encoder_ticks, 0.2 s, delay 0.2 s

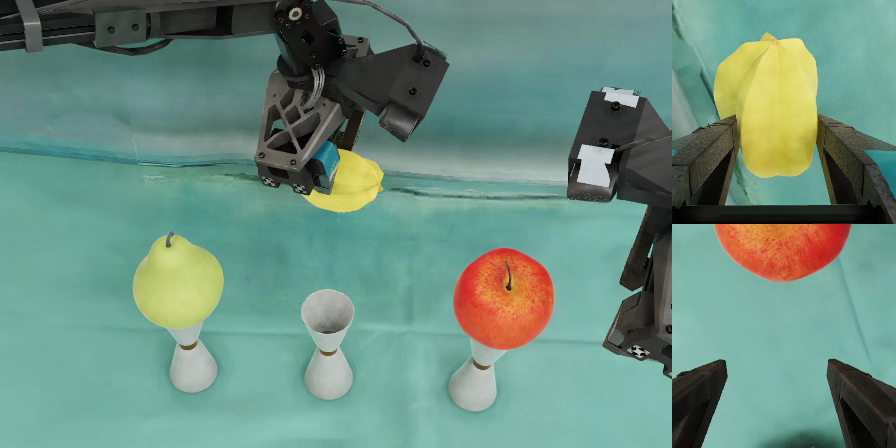R joints -5 -31 41 -9 62 19, 49 -213 203, 17 31 -94, 93 -36 5, 54. L joints 27 26 -15 -2 66 51, 238 2 142, 7 -21 -98, -92 36 -14, 39. Camera -295 -19 715, 63 2 -78, 4 -100 0
1988,1691,2511,1942,2753,2265,54,2351,2341,1883,2022,2803,2624,39

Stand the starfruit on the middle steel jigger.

1988,1691,2511,1942,2753,2265,54,2426,2280,1909,1690,2892,2921,0
